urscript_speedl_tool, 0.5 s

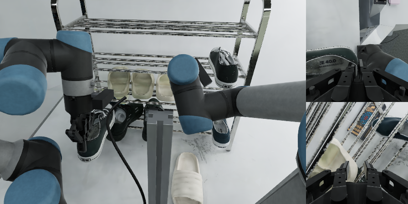R 110 405 655, 13 68 72, 50 59 -64, 30. L -197 423 403, -5 97 -25, -11 -26 -96, 6. Camera 693, 0 57 82, 100 0 0

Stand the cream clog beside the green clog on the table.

speedl(in_tool([0.003, -0.038, 0.015, 0.10, 0.15, -0.95]), a=5) # right
rq_move(164) # right
speedl(in_tool([0.000, 0.000, 0.000, 0.00, 0.00, 0.00]), a=5) # left
rq_move(255) # left
